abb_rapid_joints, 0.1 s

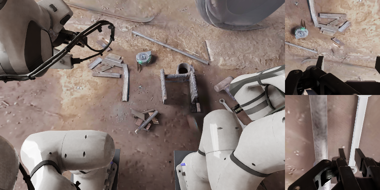R joints 91 -21 -137 -162 6 181 -89, 299 -441 42, 21 12 -97, -54 84 -2, 25. L joints 2 -64 8 -161 3 125 7, 343 269 443, 47 -1 -88, 3 100 0, 89. Camera -114 -2 969, 45 3 -89, 3 -100 -2
T_ROB_R: MoveAbsJ [90.7,-20.9,-137.4,-162.3,5.6,181.1,-88.8], vmax, fine, tool0;
T_ROB_R: g_MoveTo 24.9;
T_ROB_L: MoveAbsJ [2.2,-64.0,7.8,-161.2,3.2,125.2,6.8], vmax, fine, tool0;
T_ROB_L: g_MoveTo 88.8;

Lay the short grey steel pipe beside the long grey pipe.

T_ROB_R: MoveAbsJ [57.3,-5.0,-102.6,-166.2,20.7,167.6,-87.5], vmax, fine, tool0;
T_ROB_R: g_MoveTo 24.7;
